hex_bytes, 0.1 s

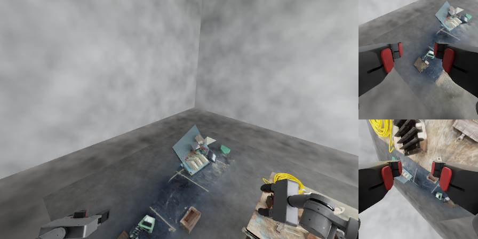R 507 766 631, 9 77 63, -32 62 -71, 106. L -439 832 579, -4 67 74, 100 3 3, 106. Base. Camera 824, 1 40 92, 100 -3 0

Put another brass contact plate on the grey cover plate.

7D78297E67E577D75E007800800800800800800000800800800
